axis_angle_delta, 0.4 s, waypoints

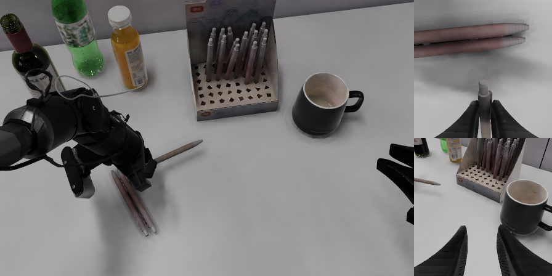R 244 -259 169, 74 57 -36, 61 -79 -1, 25. L 349 101 47, 11 -31 -94, 95 31 1, 11. Camera 13 38 697, 49 -7 -87, -13 -99 0

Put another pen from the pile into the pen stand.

right position: 0.0 0.0 0.1; rotation: -0.59 -0.76 0.26 0.4; gripper: 2.5
left position: -0.2 -1.5 4.9; rotation: -0.01 -0.48 -0.88 5.8; gripper: 0.0
